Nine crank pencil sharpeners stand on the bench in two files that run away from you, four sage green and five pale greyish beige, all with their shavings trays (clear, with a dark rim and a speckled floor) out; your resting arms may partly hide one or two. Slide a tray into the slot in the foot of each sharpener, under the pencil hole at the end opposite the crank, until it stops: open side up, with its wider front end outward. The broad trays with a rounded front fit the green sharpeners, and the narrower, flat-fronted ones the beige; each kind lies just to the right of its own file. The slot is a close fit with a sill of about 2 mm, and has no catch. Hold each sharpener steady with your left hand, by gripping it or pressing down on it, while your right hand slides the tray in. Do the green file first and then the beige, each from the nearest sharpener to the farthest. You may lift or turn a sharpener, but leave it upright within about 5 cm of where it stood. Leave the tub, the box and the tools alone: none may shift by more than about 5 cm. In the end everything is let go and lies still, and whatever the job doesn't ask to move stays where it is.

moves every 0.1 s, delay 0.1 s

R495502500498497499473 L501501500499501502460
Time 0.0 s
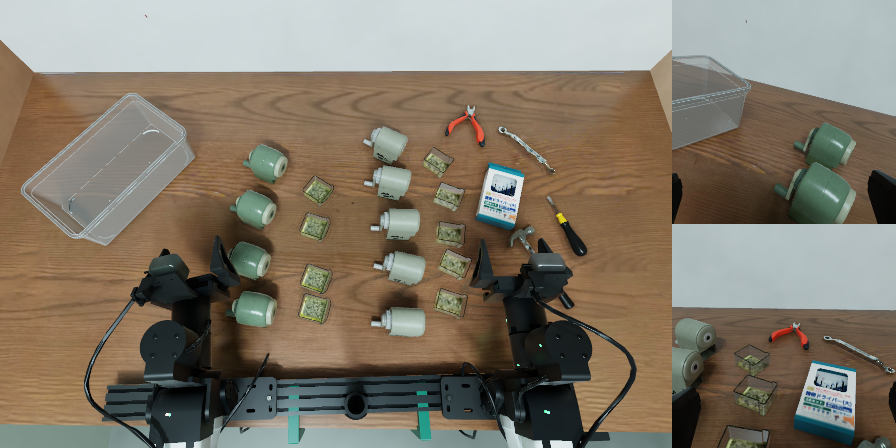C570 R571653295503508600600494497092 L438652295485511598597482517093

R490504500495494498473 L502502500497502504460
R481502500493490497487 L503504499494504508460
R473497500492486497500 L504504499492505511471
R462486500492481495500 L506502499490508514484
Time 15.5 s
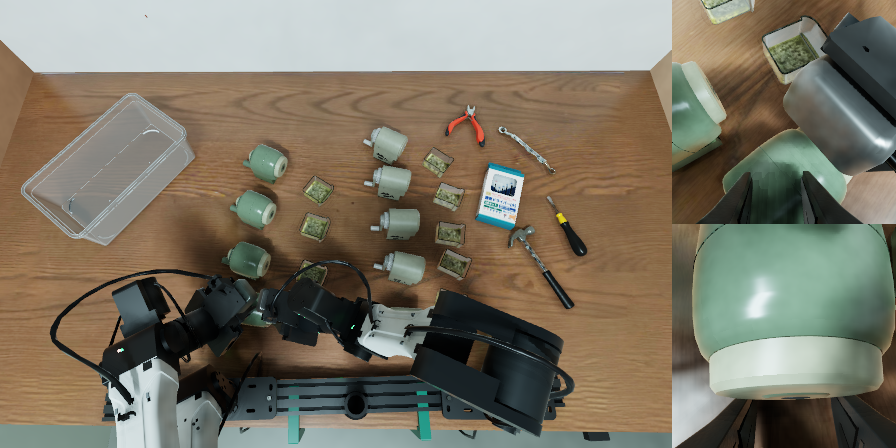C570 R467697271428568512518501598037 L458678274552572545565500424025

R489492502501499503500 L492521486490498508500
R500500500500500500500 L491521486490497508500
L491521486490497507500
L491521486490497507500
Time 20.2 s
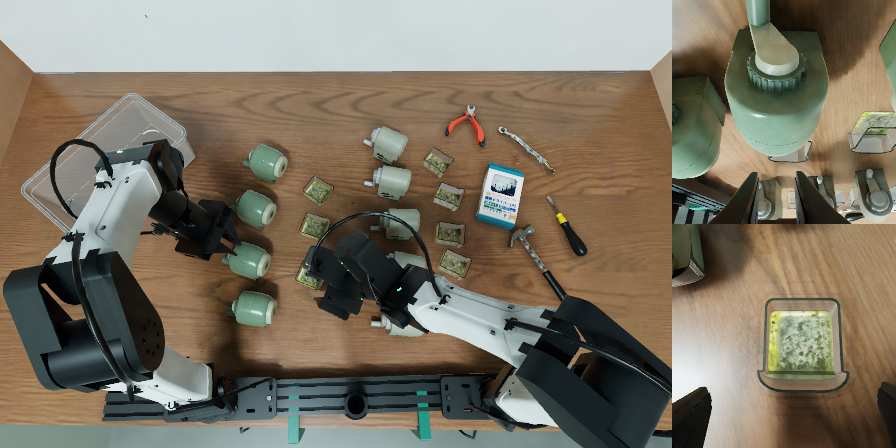C570 R491687286441578522535500594082 L451673298544588483533502594019

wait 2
R493503505500502500500 L500504501
R486507510500503500500 L500508501
R491522506498504498500 L500514500
R498536502496505495500 L500518500
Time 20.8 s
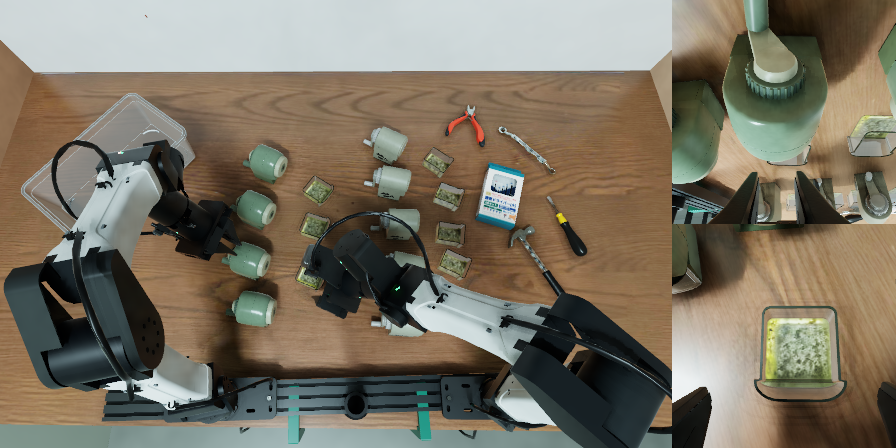C570 R490688288440577523536500593082 L451674298544588483533502594019

R501533499496504496500 L500516499
R503529497497502496500 L500514498
R503520496498501497482 L501507499
R503513497498501497482 L501505499
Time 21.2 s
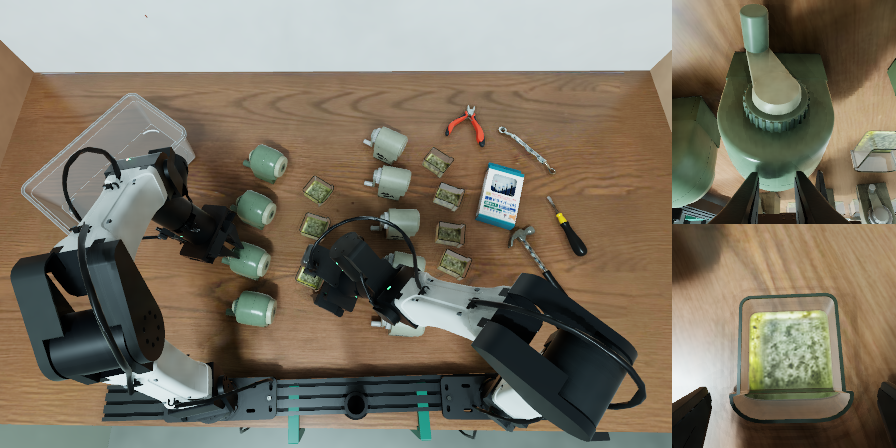C570 R490696289442578524539501592073 L451679298544588483532502595019

R502507499499501498473 L501505499
R501503501499501499481 L501505499
R500500501500501500491 L501505499
R499497501500501500492 L501505499
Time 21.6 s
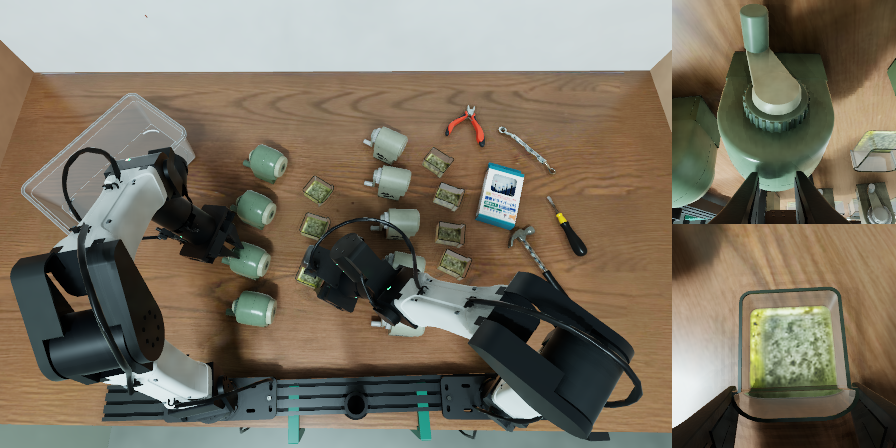C570 R490696289442578524539501592054 L451679298544588483532502595019

R493489503500502501492 L501505499
R486481505501504502490 L500505499
R480476505501508504490 L501507499
R475472505502512506490 L501509499
R472485501501512505490 L499511498499502501500
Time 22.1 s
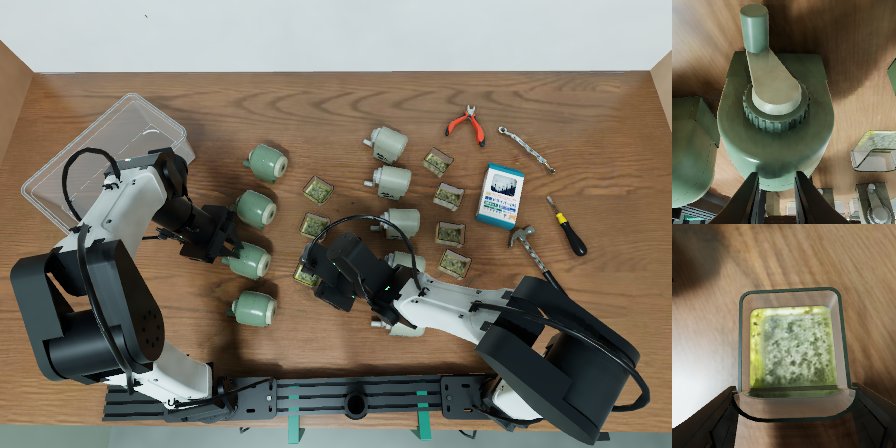C570 R488693289442577525542502591054 L451679298544588483532502595019

R471498499501511503490 L497514496498502503500
R474503501501507501490 L495516495497503504500
R479506502501504499490 L494518495497503505500
R487507503500503498490 L493519494496503505500
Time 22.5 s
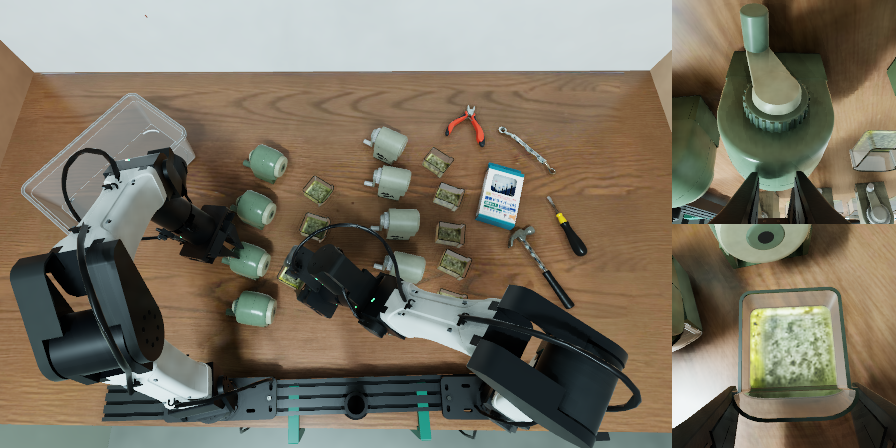C570 R481691287441575530548503588054 L451679298545588483532502595019

R491507501500503497490 L492521493496503506500
R493506501499502497490 L492520493496503506500
R494504501 L492520493496503506500
R493502502 L492520493496503506500
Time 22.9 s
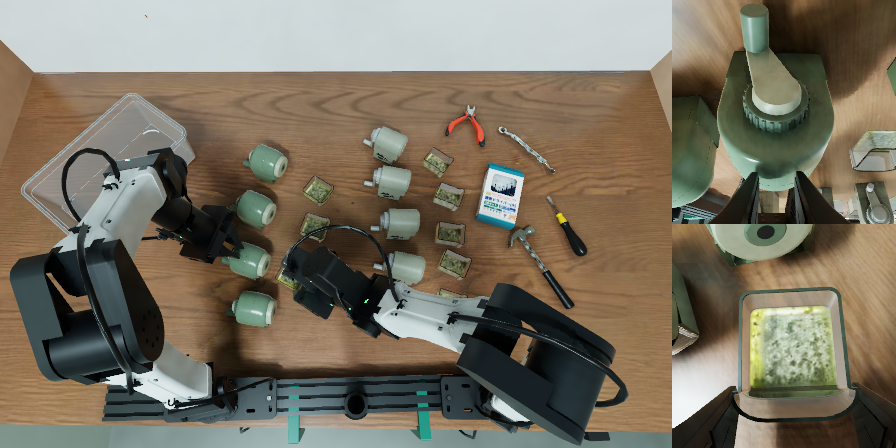C570 R480692287443576530549502587054 L451679298545588483532502595019

R493502502 L492520493496503506500
R493502502 L492520493496503506500
R493502502 L492520493496503506500
R495502501 L492520493496503506500
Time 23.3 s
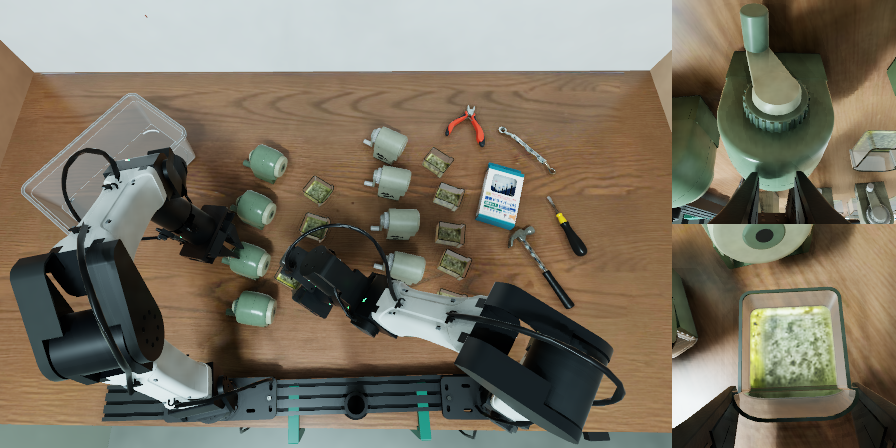C570 R479693288444577530550502587054 L451679298545588483532502595019

R497502500 L492520493496503506500
L492520493496503506500
L492520493496503506500
L492520493496503506500
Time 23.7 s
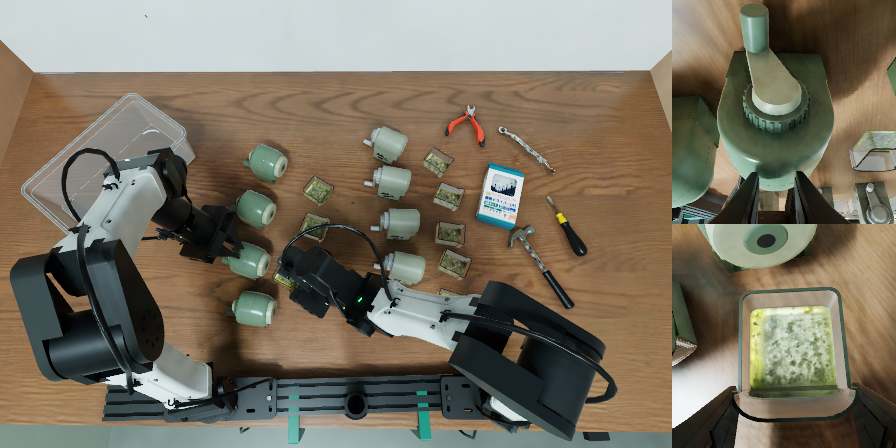C570 R478693288444577531550502587054 L451679298545588483532502595019

L492520493496503506500
R497501500 L492520493496503506500
R494502501 L492520493496503506500
R493502501500500501490 L492520493496503506500
R492502501 L492520493496503506500
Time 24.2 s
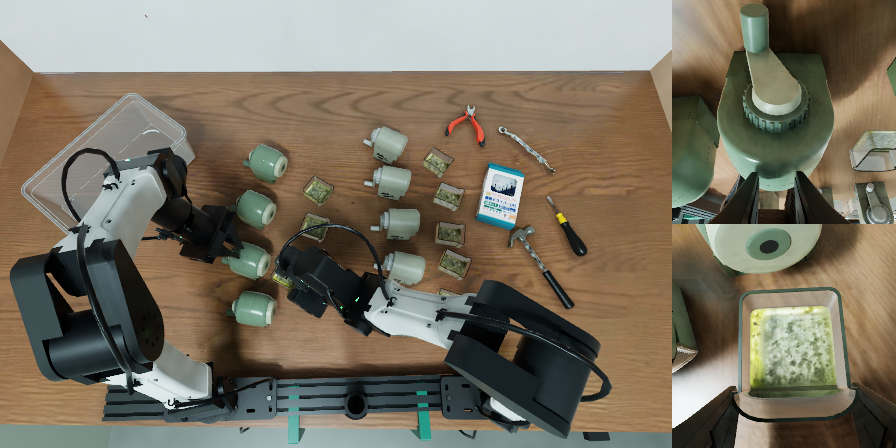C570 R477694288444577531550502587054 L451679298545588483532502595019

R492502502 L492520493496503506500
R492500503501501502490 L492520493496503506500
R492500503 L492520493496503506500
R492500503500500501490 L492520493496503506500
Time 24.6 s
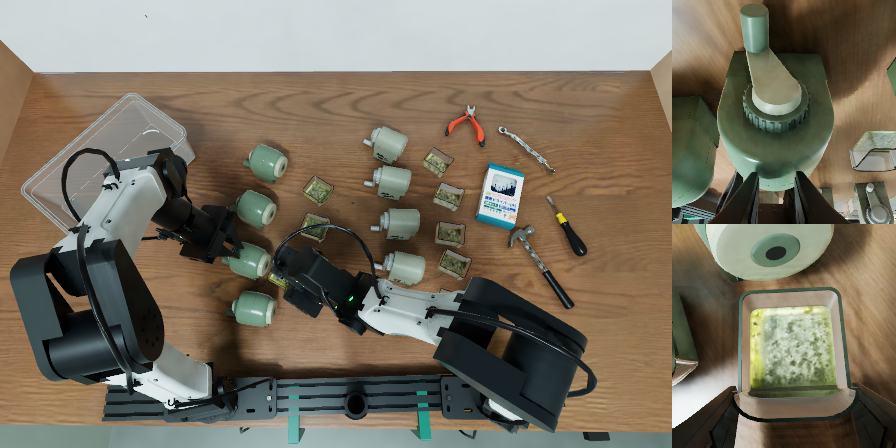C570 R475695288444577530550502586054 L451679298545588483532502595019

R492501503500500500490 L492520493496503506500
R492498503 L492520493496503506500
R492495503501500501490 L492520493496503506500
R493492503501500502490 L492520493496504506500
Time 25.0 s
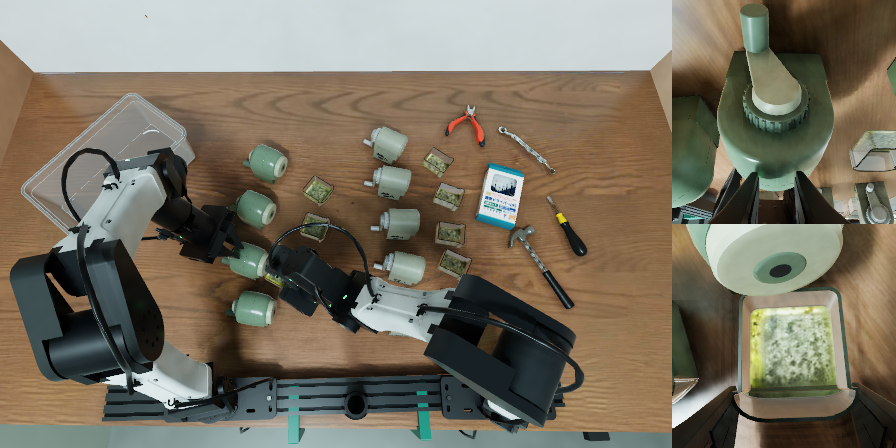C570 R473695289445578530550502586054 L451679298545588483532502595019

R492491504502500503490 L492520493496503506500
R491489505502500504490 L492520493496503506500
R491489505502500504490 L492520493496503506500
R489488506502500504490 L492520493496503506500
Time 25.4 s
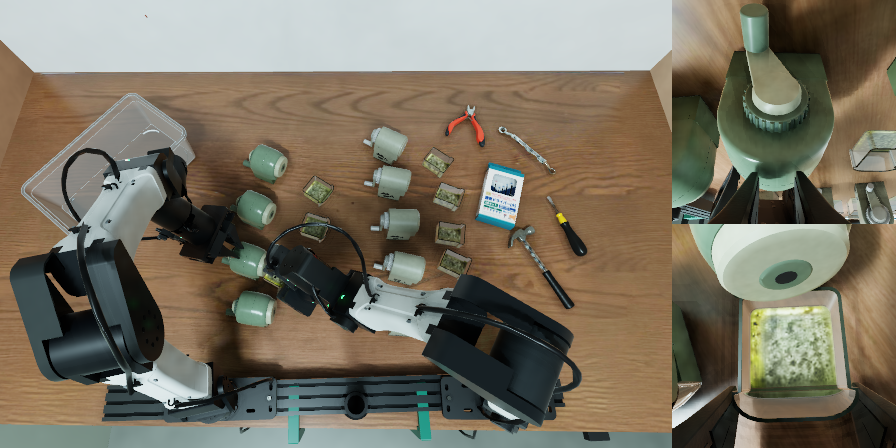C570 R472695289445578530550502587054 L451679298545588483532502595019

R487488507502500504490 L492520493496504506500
R488487507502500504490 L492520493496503506500
R488488507502500504490 L492520493496503506500
R487489506502500504490 L492520493496504506500
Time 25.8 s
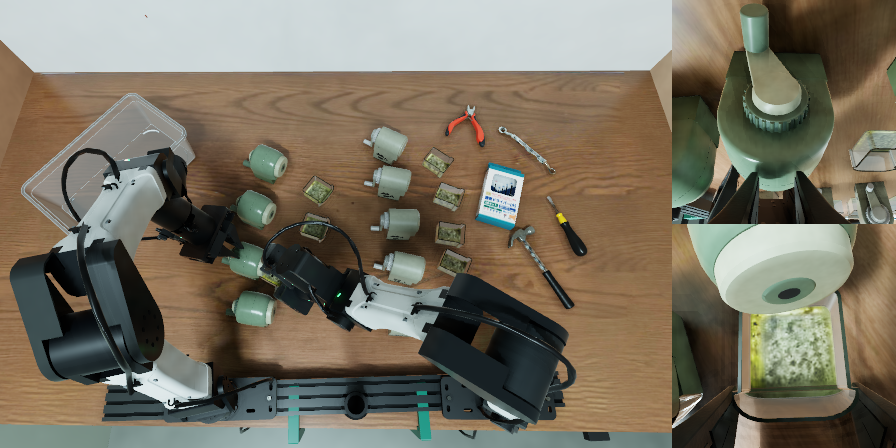C570 R471695290445578530550502587054 L451679298545588483532502595019

R487490503501498504490 L492520493496504506500
R489492499501497503490 L492520493496503506500
R490494496500495503490 L492520493496503506500
R491495495500494503490 L492520493496504506500
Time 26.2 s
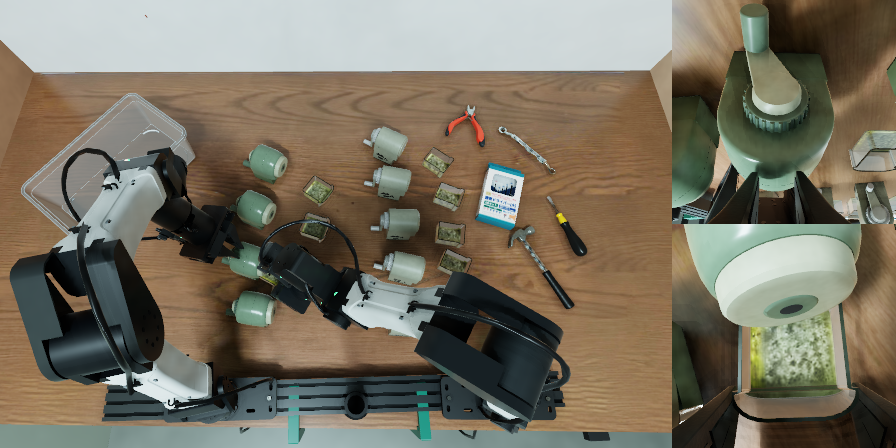C570 R469695290445578530550502587054 L451679298545588483532502595019

R492496493499493502490 L492520493496504506500
R491497490499492502490 L492520493496503506500
R491497490499492502490 L492520493496503506500
R493498494500491502490 L492520493496504506500
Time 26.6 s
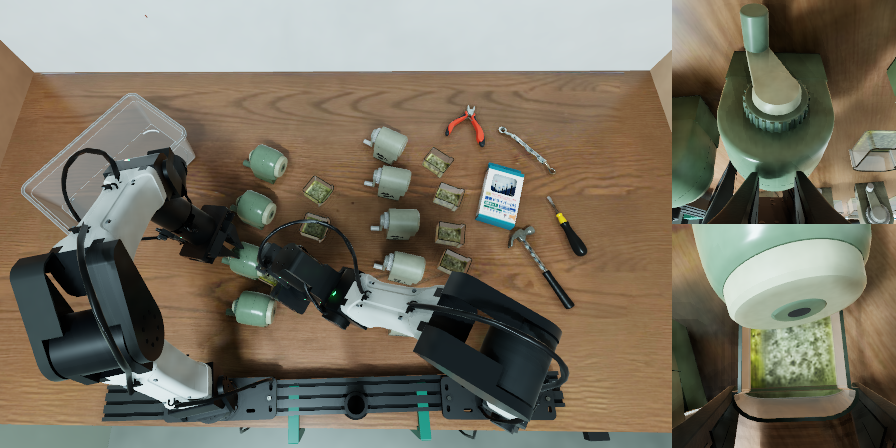C570 R469695290444578529549502587054 L451679298545588483532502595019

R493498496500489502490 L492520493496504506500
R494498497499489502490 L492520493496503506500
R494499499499487502490 L492520493496503506500
R495499500500486501490 L492520493496504506500
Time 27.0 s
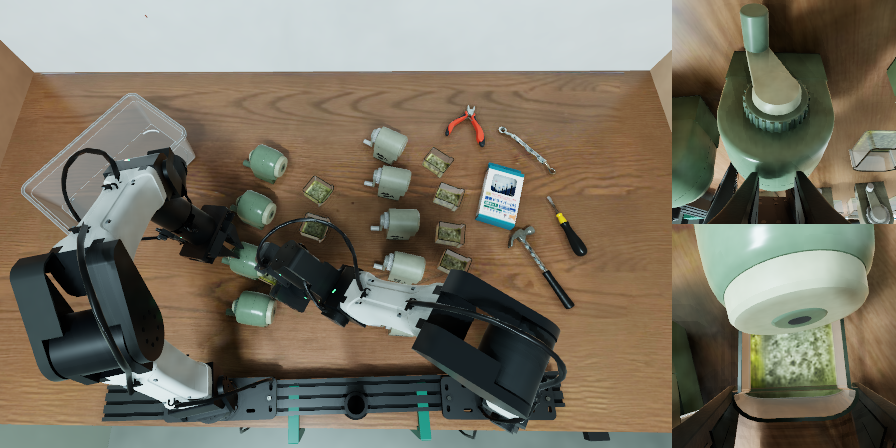C570 R468695291443578528545501589054 L451679298545588483532502595019

R495499499500485501490 L492520493496504506500
R496499500500487501490 L492520493496504506500
R497499501499490502490 L492520493496503506500
R497499503499492502490 L492520493496503506500
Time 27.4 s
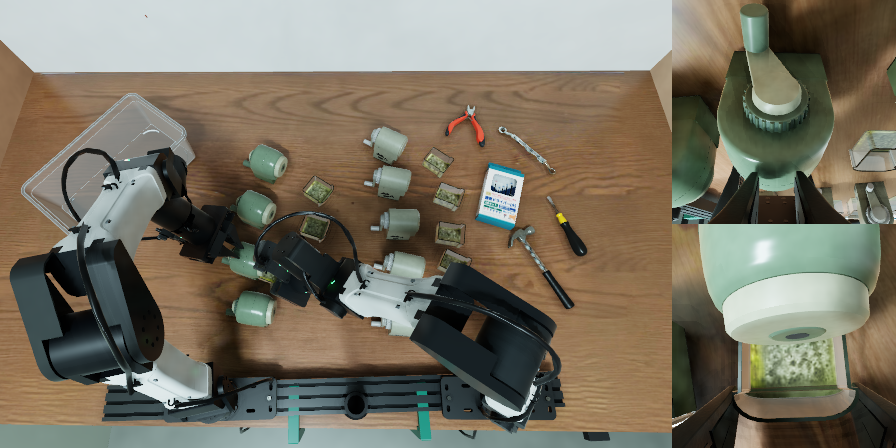C570 R467695292442578524538500593054 L451679298545588483532502595019

R498499502499493501490 L492520493496504506500
R496499501500495501490 L492520493496504506500
R494499500500496501490 L492520493496504506500
R494500499500497501490 L492520493496503506500
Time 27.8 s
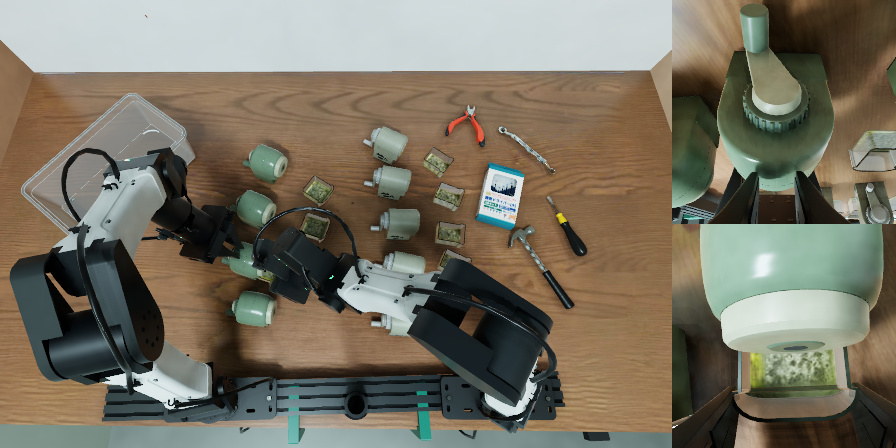C570 R466695293441578521535500594054 L451679298545588483532502595019

R493499500500497501514 L492520493496503506500
R494499501499497501511 L492520493496504506500
R497498500500497502507 L492520493496504506500
R503498498500497503500 L492520493496504506500
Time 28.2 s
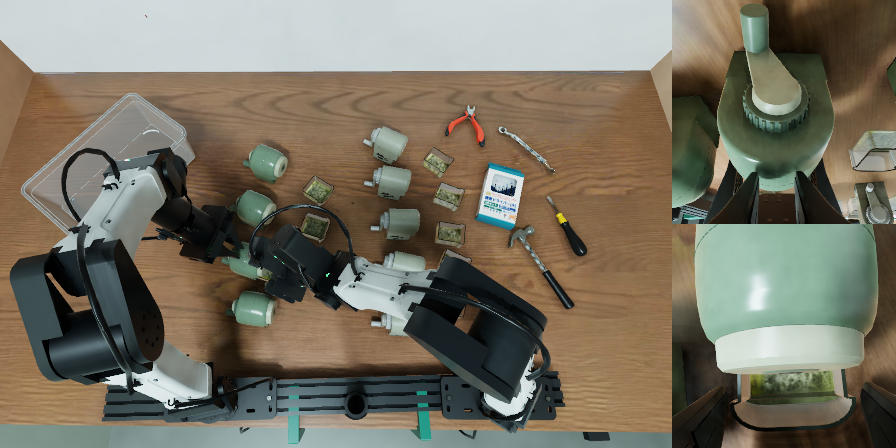C570 R465695294440577522534500594065 L451679298545588483532502595019

R507498497501497504500 L492520493496503506500
R511499495501498504500 L492520493496503506500
R515499493500498503500 L492520493496504506500
R514494496501498503500 L492520493496504506500
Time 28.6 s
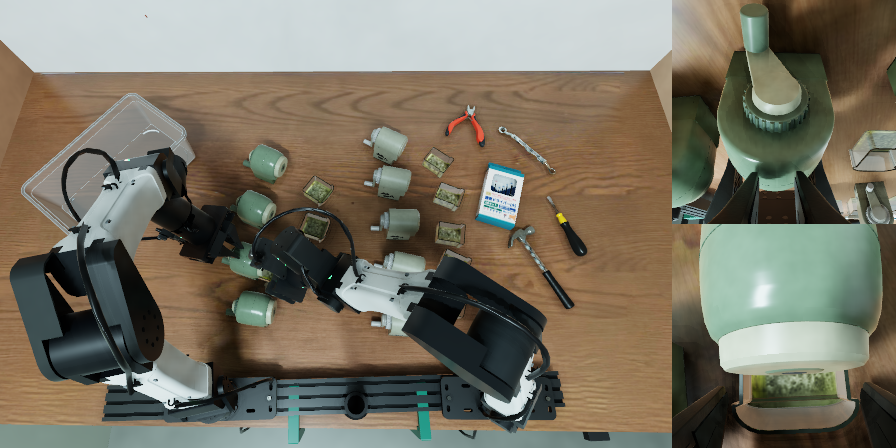C570 R465696293438576522534500594065 L451679298545588483532502595019

R513488498502498505500 L492520493496504506500
R511487500502498505500 L492520493496503506500
R512490498502498505500 L492520493496503506500
R513493496502498505500 L492520493496504506500
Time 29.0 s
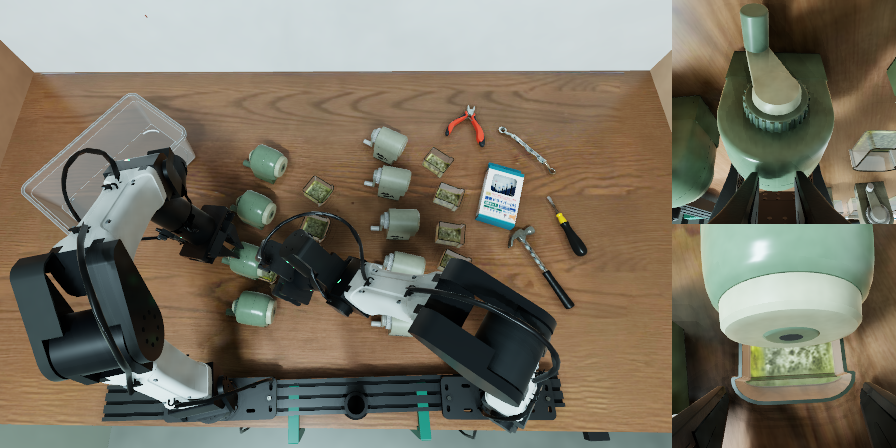C570 R468695293437574523534500594065 L451679298545588483532502595019

R514495495502498505500 L492520493496504506500
R514495495502498505500 L492520493496504506500
R514494496502498504500 L492520493496503506500
R511494497501498503472 L492520493496503506500
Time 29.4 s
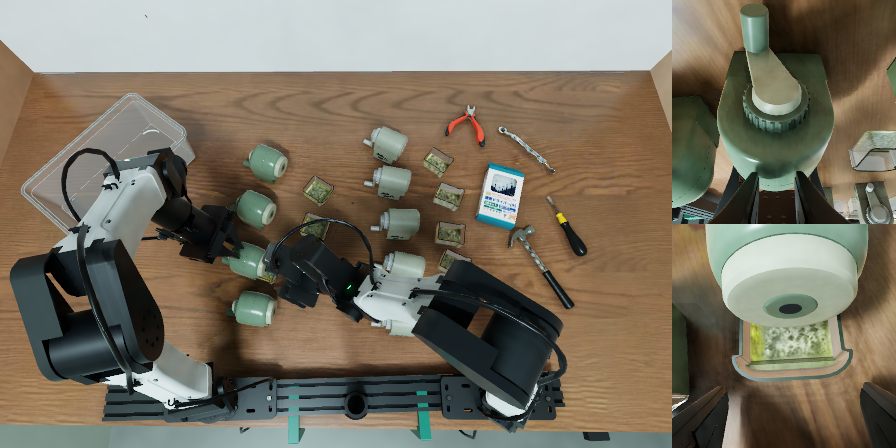C570 R470696291434571525535500594065 L451679298545588483532502595019

R507494498501498502472 L492520493496504506500
R503495499501498502486 L492520493496504506500
R500496500 L492520493496504506500
R497497500500498501500 L492520493496503506500
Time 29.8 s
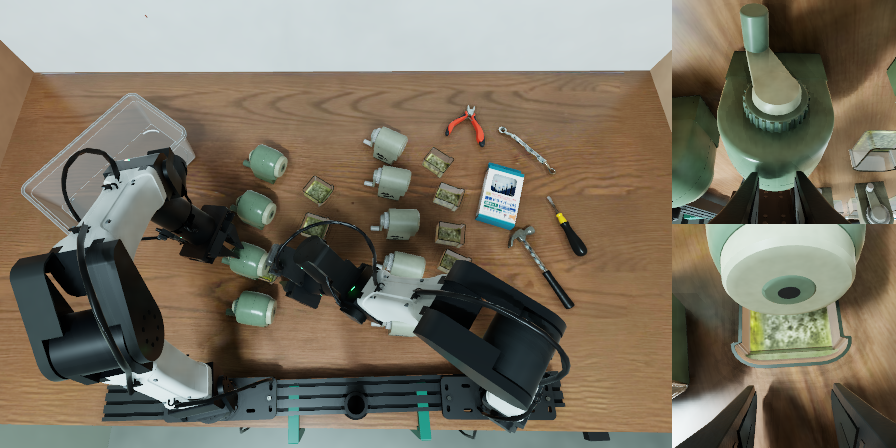C570 R471696291434570525535500594037 L451679298545588483532502595019

R495498501 L492520493496503506500
R493498502 L492520493496504506500
R493502502 L492520493496504506500
R493505501499499499500 L492520493496504506500
R493505500 L492520493496503506500
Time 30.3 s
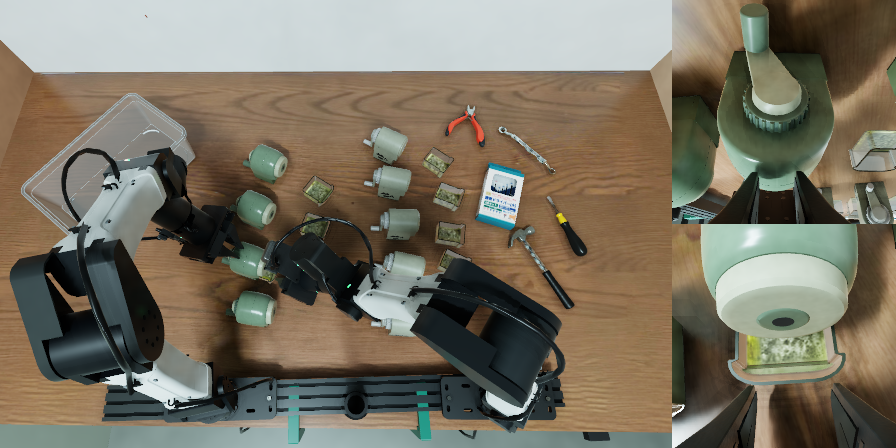C570 R468696293433570525535499594037 L451679298545588483532502595019

R495503499 L492520493496503506500
R495501500 L492520493496504506500
R494501501 L492520493496504506500
R492501501 L492520493496504506500
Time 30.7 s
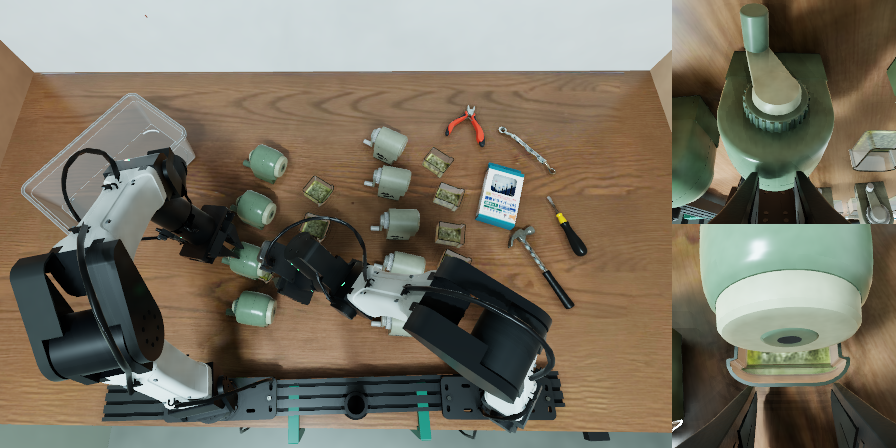C570 R466696293433570525534499594037 L451679298545588483532502595019

R492501501 L492520493496503506500
R493502501 L492520493496503506500
R493502502 L492520493496504506500
R495502501 L492520493496504506500
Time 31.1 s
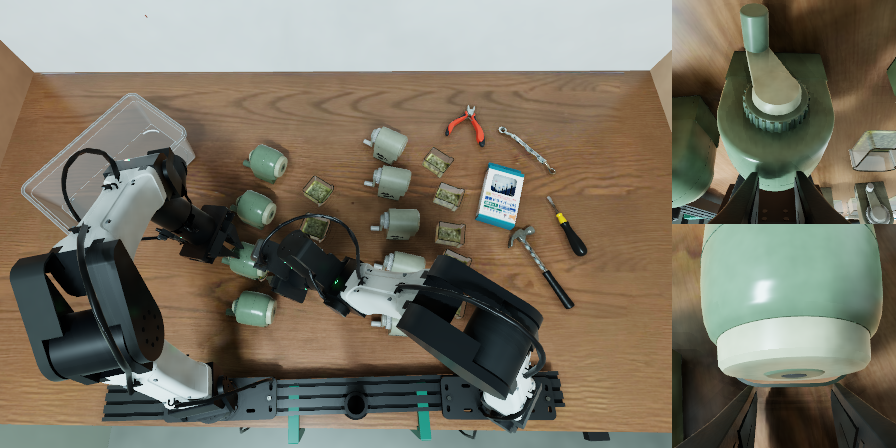C570 R464696294433570524533500594037 L451679298545588483532502595019

R495501501 L492520493496504506500
R494500501 L492520493496503506500
R495500501 L492520493496503506500
R494498502 L492520493496504506500
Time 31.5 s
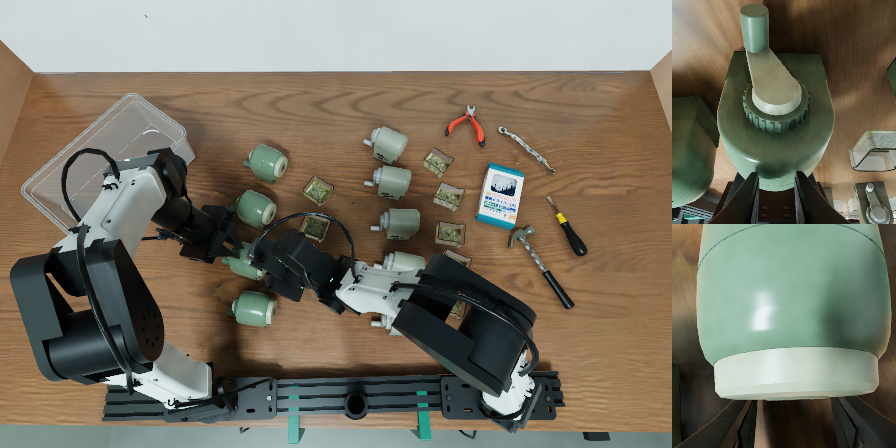C570 R462696294434571523533500594037 L451679298545588483532502595019

R492496503501499502500 L492520493496504506500
R491494503 L492520493496504506500
R489492504501499503500 L492520493496503506500
R488490504502499504500 L492520493496503506500
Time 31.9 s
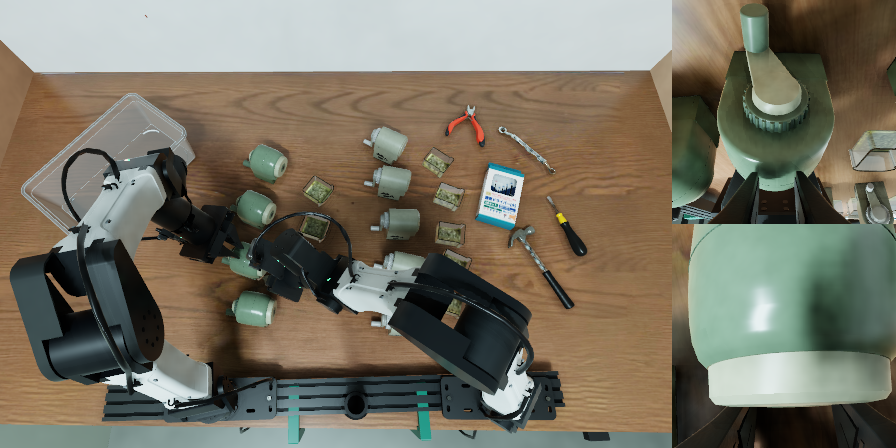C570 R462697294435572523533500594037 L451679298545588483532502595019

R486488504502499505500 L492520493496504506500
R485487504503498505500 L492520493496504506500
R500500500500500500500 L492520493496504506500
L492520493496503506500
L492520493496504506500
L492520493496504506500
R508490497501498502500 L492520493496504506500
R517480495502497503500 L492520493496504506500
R527472492501496501540 L495498504503500502500
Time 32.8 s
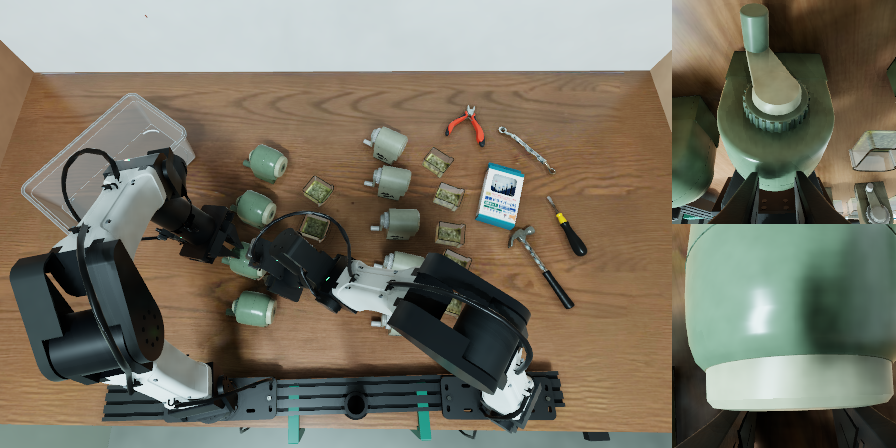C570 R463697293435573523533501594037 L451679298545588483532502595019

R531465492501495498540 L499476515510497498500
R530461514502495499524 L499472515511500498500
R528462533503495501506 L498470515512504499500
R532483545501496498500 L501467515516511497506
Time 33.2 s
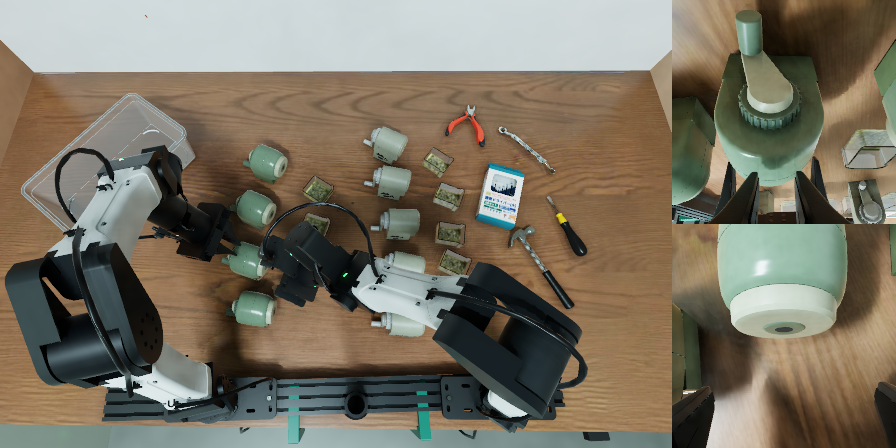C570 R472689294438576521533501595080 L450677300545588487530499595019

R533497547499495497500 L503466515520518495506
R530500541498496498500 L504465517526525492500
R529505536497496498500 L506464520531530491500
R521502524498497500500 L506466523538535491500
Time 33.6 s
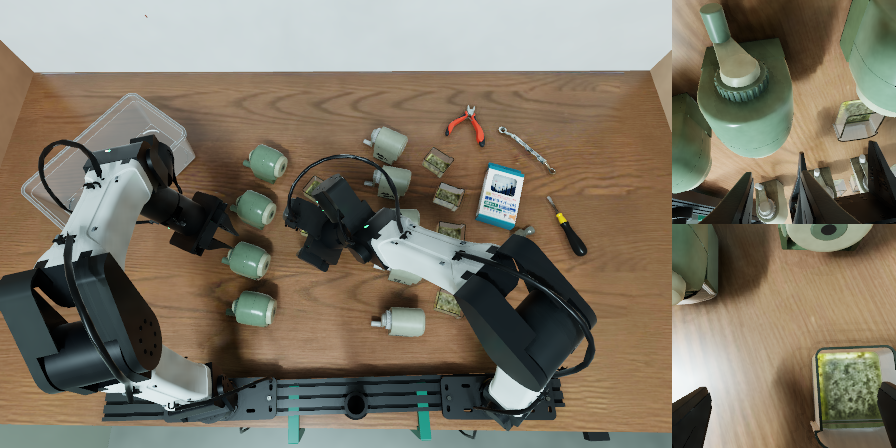C570 R485689311444581519536502593082 L449670303548587492546482587024

R514497518501498503500 L506467526543539491500
R510492507502498504500 L505468527546541492500
R509488501503498505500 L505469529549543492500
R507489499503497505500 L506474528550544493500
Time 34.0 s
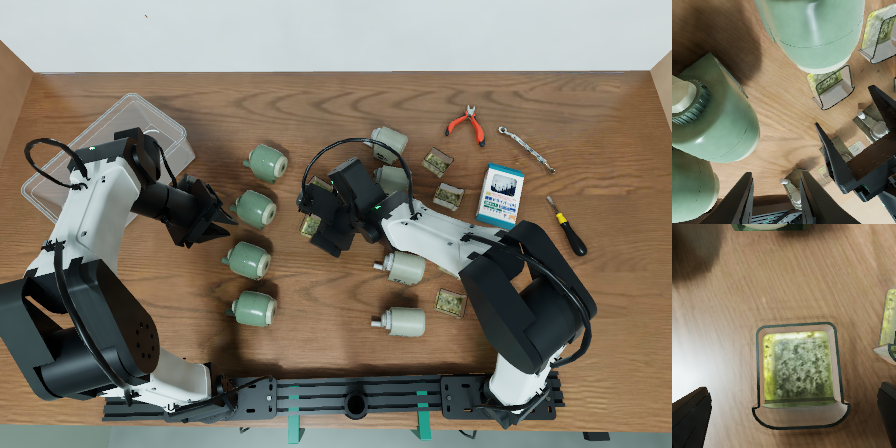C570 R489688316444580521537502593082 L450666307555584502566455560024

R507490496502497504500 L506480527551544493500
R505491496502497504500 L506485523552544495500
R504492496501498503500 L507489519552543495500
R505492496501498503500 L506490517552541498500
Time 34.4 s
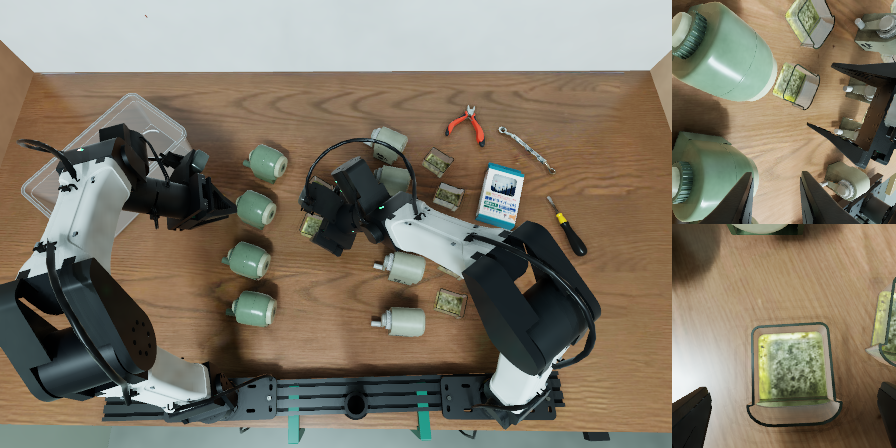C570 R489688316443579521537501593082 L450663314563576515577436505024

R505492496501498503500 L505490516553539499500
R503493497501498503500 L504489516552536501500
R501496498 L503490516552534502500
R500499498 L503492514549530502500
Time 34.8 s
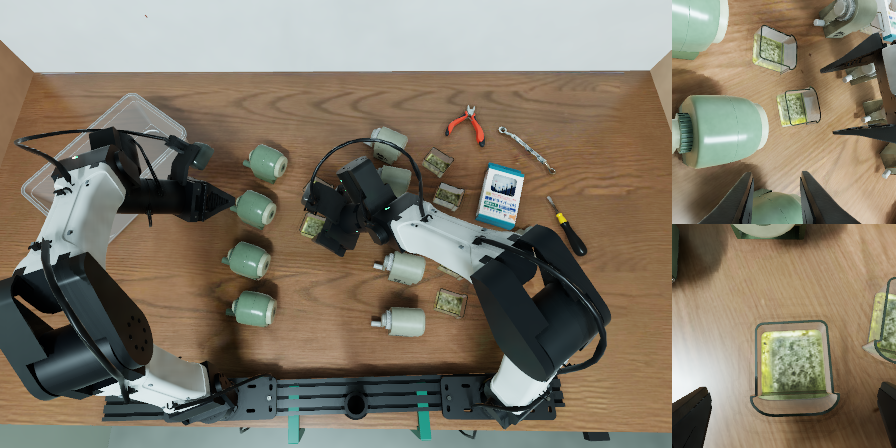C570 R490686316441578522536501593082 L449662320570567526569448449024

L503495512547528503500
L503498510541523503500
L503500509538520503500
L503504506530516501500
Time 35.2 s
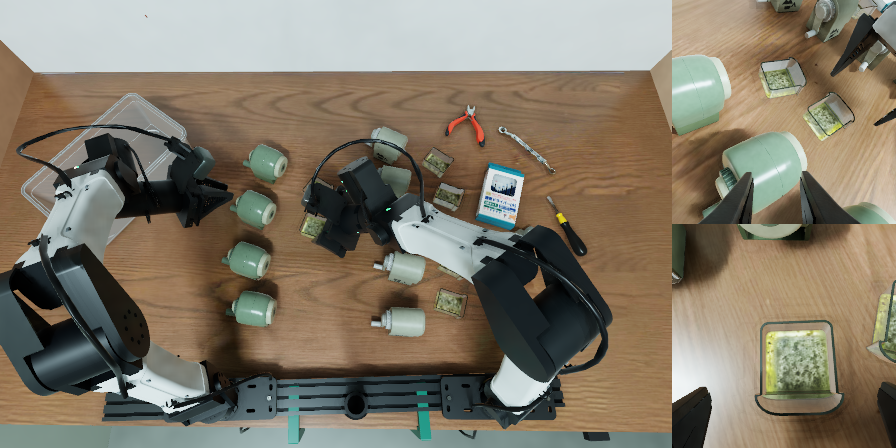C570 R490686315440577521535502594082 L448664324574557536552485416024

L503507503523512500500
L506513500513508499500
L509516497505506498500
L509510497502504498500
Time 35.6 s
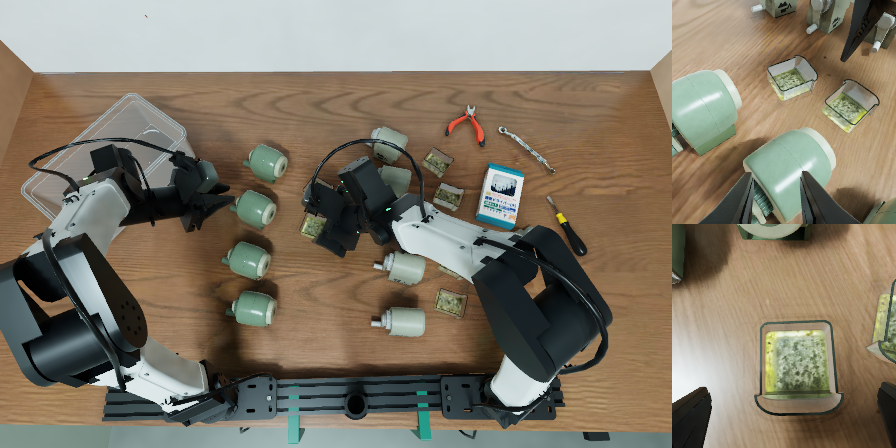C570 R490686315440577521535502594082 L448669325576553538546497411024

L508502499502503498500
L506496501504503498500
L505495501504503498500
L505495501504503498500
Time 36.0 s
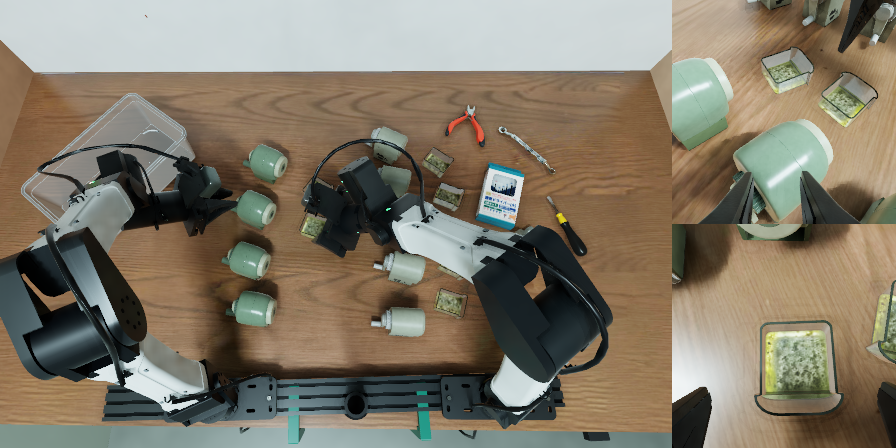C570 R490686315440577521535502594082 L448671324576553536545496411024

L506495502504503498500
L505495501503502498500
L504496501502502498500
L503497501
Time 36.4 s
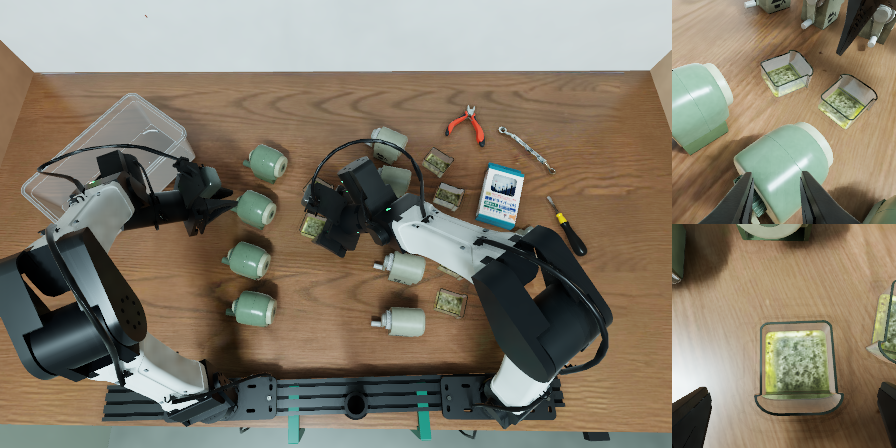C570 R490686315440577521535502594082 L448671324577552537544498410024

L502498501
L502498501
L501498502
L500498501
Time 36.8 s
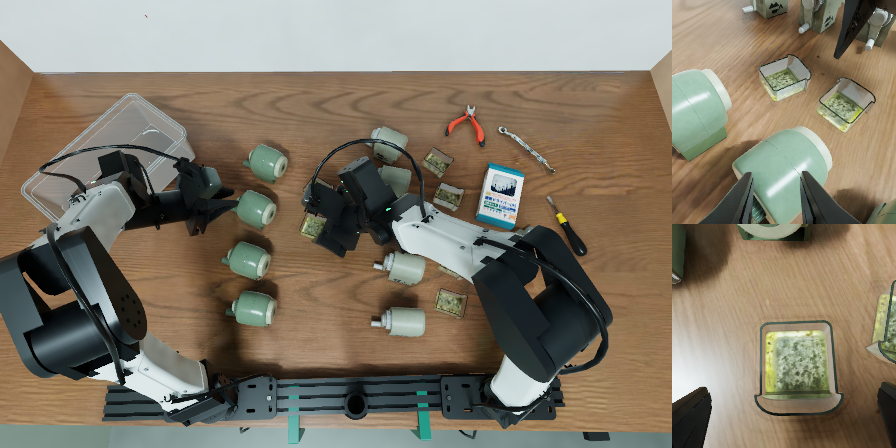C570 R490686315440577521535502594082 L449671324578551536543498410024

L499498502
L499499502
L499499502
hold
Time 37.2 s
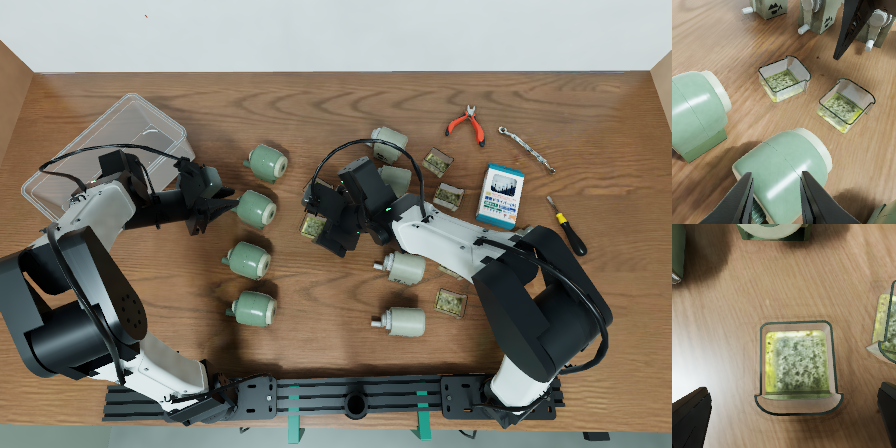C570 R490686315440577521535502594082 L449670324578551536543498410024

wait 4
R502512499498500498500 L505501503498498499500
R504525498496500496500 L510502506496497499500
R506531499497501496500 L516509506496498499500
R507538500497501495500 L518516504496498499500
